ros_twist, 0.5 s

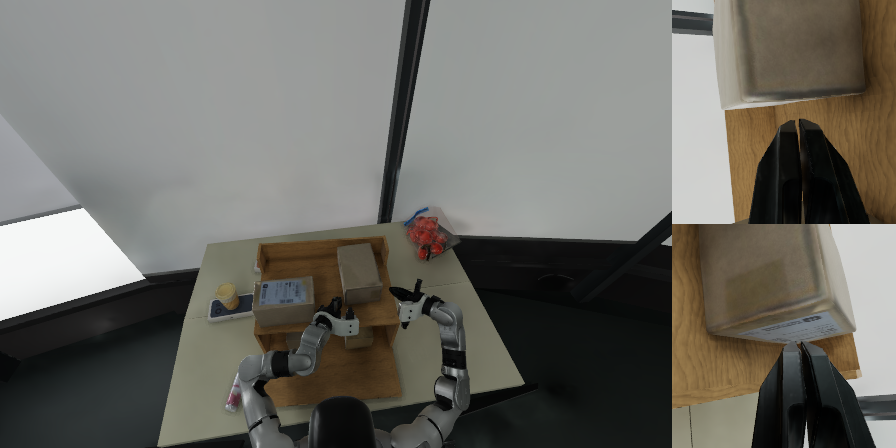R 390 -177 289, 64 72 -26, 46 -10 88, 0. L 367 -18 284, 82 -43 -39, -40 7 -91, 0. Camera -56 6 1043, 70 -3 -71, -5 -100 -1

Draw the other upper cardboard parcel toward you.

right_twist: {linear: {x: 0.045, y: 0.039, z: -0.006}, angular: {x: -0.05, y: -0.15, z: -0.01}}
right_gripper: {position: 0.000}
left_twist: {linear: {x: 0.062, y: -0.030, z: -0.001}, angular: {x: -0.23, y: 0.34, z: 0.25}}
left_gripper: {position: 0.000}
